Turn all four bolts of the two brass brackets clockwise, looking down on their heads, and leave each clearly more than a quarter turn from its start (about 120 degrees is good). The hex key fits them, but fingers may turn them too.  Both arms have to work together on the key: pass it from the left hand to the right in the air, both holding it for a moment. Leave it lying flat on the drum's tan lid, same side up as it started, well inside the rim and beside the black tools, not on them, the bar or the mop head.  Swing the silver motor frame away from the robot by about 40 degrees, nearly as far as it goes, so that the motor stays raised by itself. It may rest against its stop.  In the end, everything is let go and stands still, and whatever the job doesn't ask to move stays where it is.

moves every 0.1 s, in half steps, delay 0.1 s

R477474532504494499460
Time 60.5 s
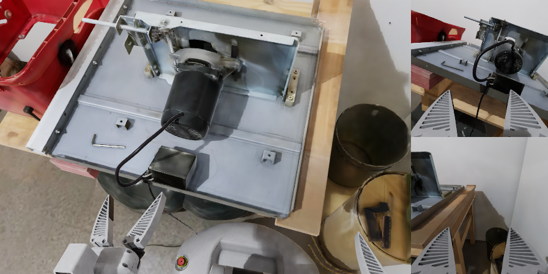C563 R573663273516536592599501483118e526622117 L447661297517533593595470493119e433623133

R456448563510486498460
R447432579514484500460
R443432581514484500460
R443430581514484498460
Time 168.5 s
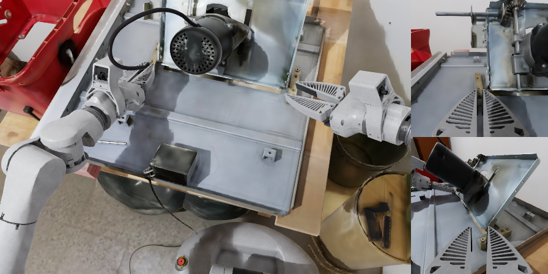C563 R534656355435543563570500572032e601634220 L448662384530544585594499467010e387632237

L500498500500504500500
hold
hold
hold
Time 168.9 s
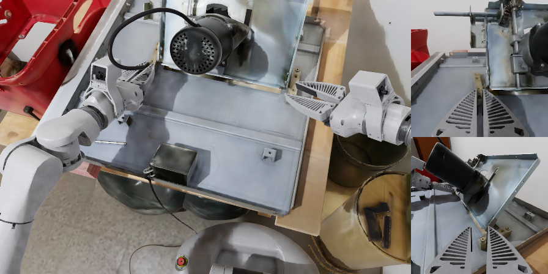C563 R534656355435543563570500572032e601634220 L448662384532544584594499465010e386631237

hold
hold
L500498502500502500514
L500498502500502500506
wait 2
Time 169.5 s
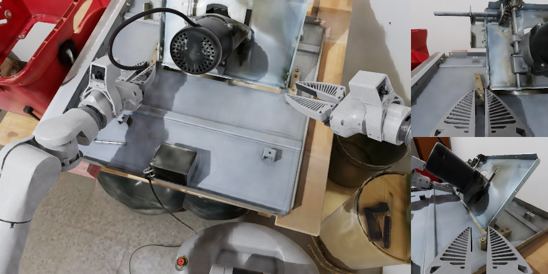C563 R534656355435543563570500572032e601634220 L447662385532544584593499464017e386631237

hold
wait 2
L500500498500498500500
L500500498500496500500
L502500498500494500500
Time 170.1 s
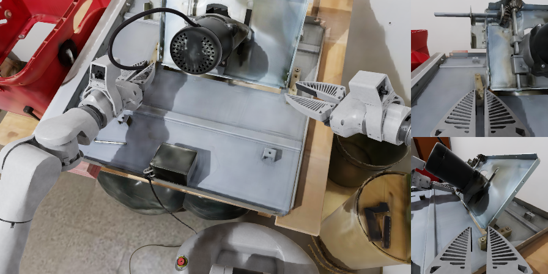C563 R534656355435543563570500572032e601634220 L447661385532544584594499465016e386631237

L502502498498492500500
L503502495498490500500
L503502495500488500500
L504502497500488498500
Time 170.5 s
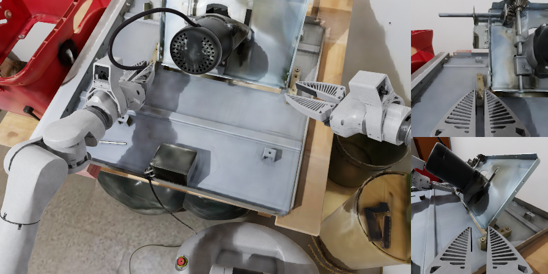C563 R534656355435543563570500572032e601634220 L447661385526544586596500471016e389634238

L506502497500488498500
L506502497500488500500
L506502497500488500500
L506502497498488498500
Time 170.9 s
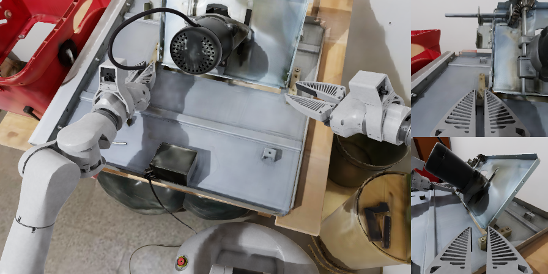C563 R534656355435543563570500572032e601634220 L447661385518544588598500480016e393638238

L504500497498488498500
L506498497500488500500
L506498497500488500500
L504500499500490500500
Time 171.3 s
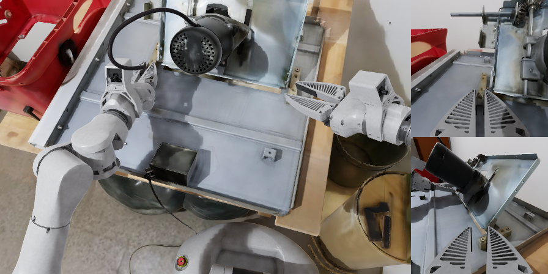C563 R534656355435543563570500572032e601634220 L447661385510544589599500489016e398642240

L504500499500490500500
L504498499500488500500
L504498499500488498500
L504498499500490498500
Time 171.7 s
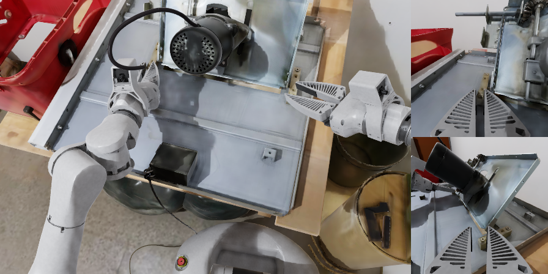C563 R534656355435543563570500572032e601634220 L447662385503544590600500497016e404645241

L504500497500490500500
L504500497500492500500
L504500499
L502500500500498500495
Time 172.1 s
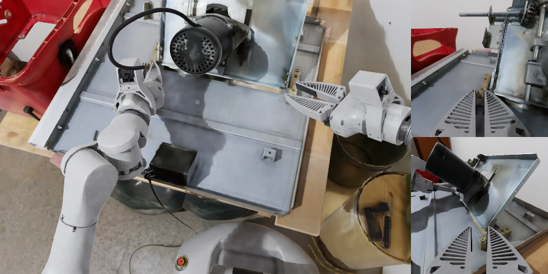C563 R534656355435543563570500572032e601634220 L447661385497544590600499503016e408647242

L500500500500498500495
L500500500500500500495
L500500500500500500495
L500500500500500500495
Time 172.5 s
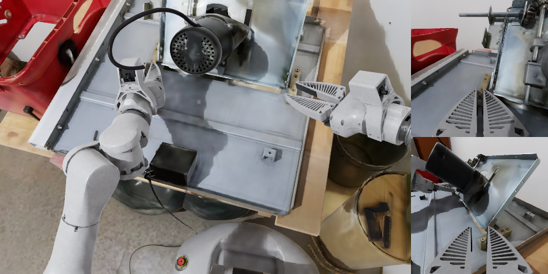C563 R534656355435543563570500572032e601634220 L447661385497544590600499504010e409648242

L500500500500500500495
L500500500500500500507
hold
hold
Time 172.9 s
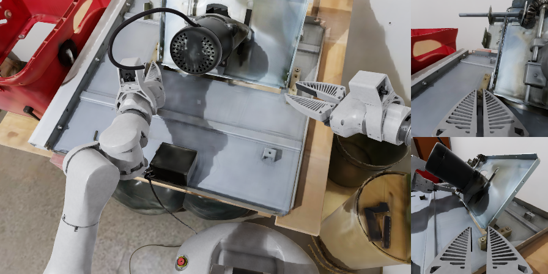C563 R534656355435543563570500572032e601634220 L447661385497544590600499504010e409647242

hold
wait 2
L500500500500504500500
hold
L500500500500508500500
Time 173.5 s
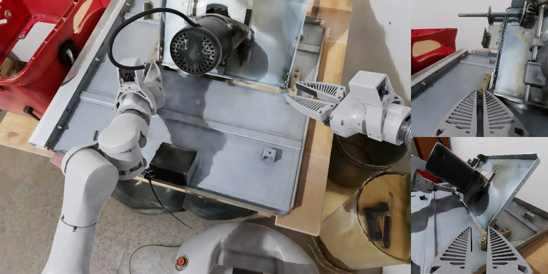C563 R534656355435543563570500572032e601634220 L447661385498544590600500503010e408647242

L500500500500500500500
L500500500500500500500
L500500502
L501498492
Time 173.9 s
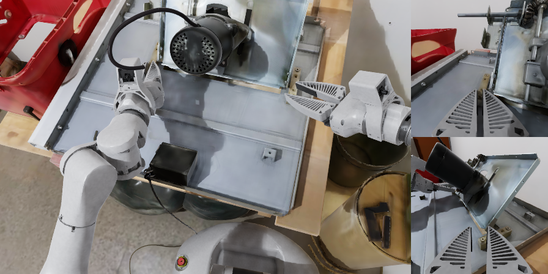C563 R534656355435543563570500572032e601634220 L447661385499544590600500502010e407647242

L501498494
L500498500
hold
hold
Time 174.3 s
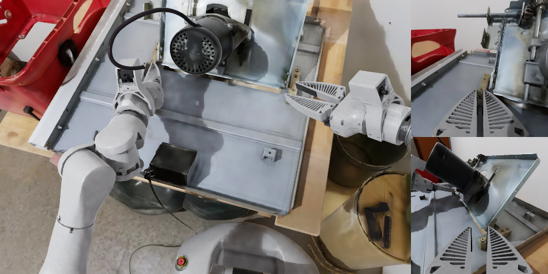C563 R534656355435543563570500572032e601634220 L447661384499544590600500501010e407647241

L500500502500500500514
L500500502500500500505
hold
hold
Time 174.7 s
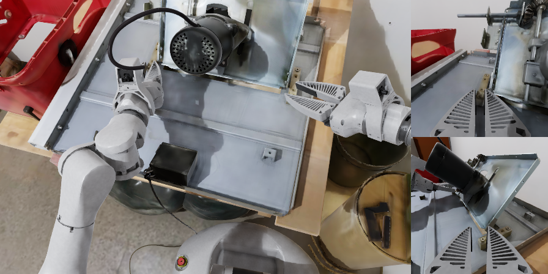C563 R534656355435543563570500572032e601634220 L447661385499544590600500501017e407647242

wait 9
L500502500
hold
hold
hold
L500502498500500500495
L500502498500500500495
L500502500500500500495
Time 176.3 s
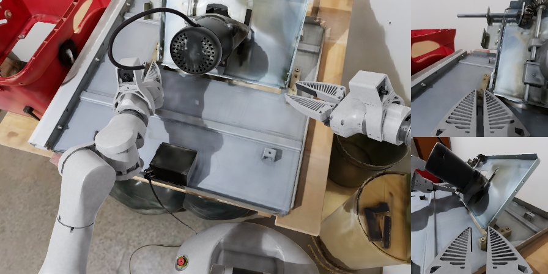C563 R534656355435543563570500572032e601634220 L447661385499544590600500501011e407647242

L500502500500500500495
L500502500500500500495
L500502500500500500495
L500502500500500500507
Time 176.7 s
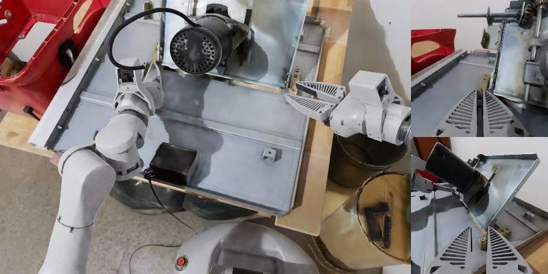C563 R534656355435543563570500572032e601634220 L447661385499544590600500501010e407647242

hold
hold
hold
hold
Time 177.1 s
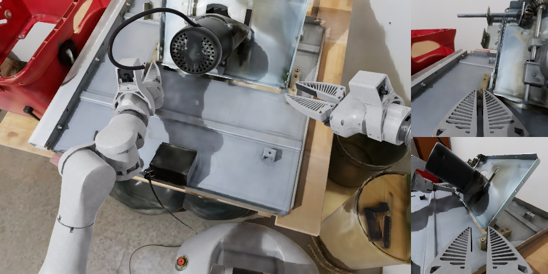C563 R534656355435543563570500572032e601634220 L447661385499544590600500501010e407647241

L500502500500502500500
L500502500500504500500
L500502498500506500500
L500502498500506498500
L500500500500500500500
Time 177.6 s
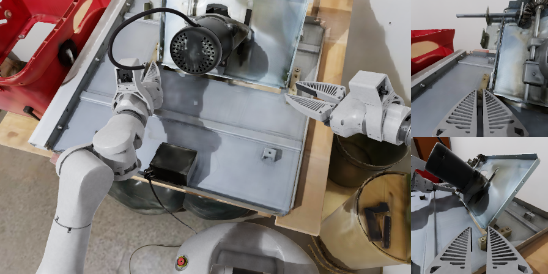C563 R534656355435543563570500572032e601634220 L447661385501544590600500499010e406646241

L500500500500500500500
hold
L498498490
L498494480
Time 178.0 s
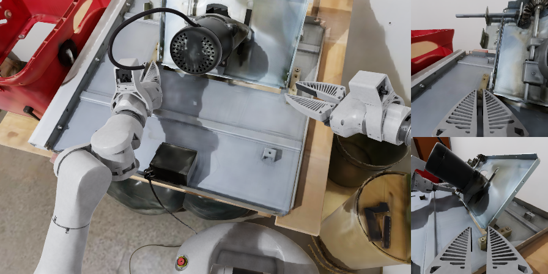C563 R534656355435543563570500572032e601634220 L447661385502543590600500498010e405646241

L498496486
L499502494500500500507
L502502498
L502500498500500500507
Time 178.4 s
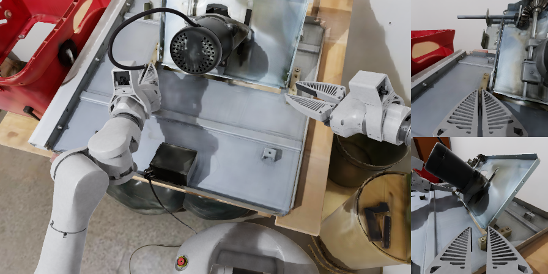C563 R534656355435543563570500572032e601634220 L447661383502543590600500498005e404647239

L502498500500500500507
hold
L500498498500500500507
L500500498
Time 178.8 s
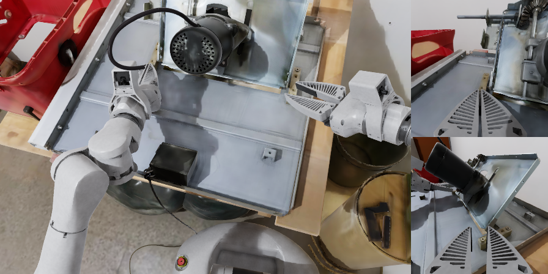C563 R534656355435543563570500572032e601634220 L447661383502543590600500498001e404647239

hold
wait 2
L500498498500500500516
L502496500500500500516
L502496502500500500510
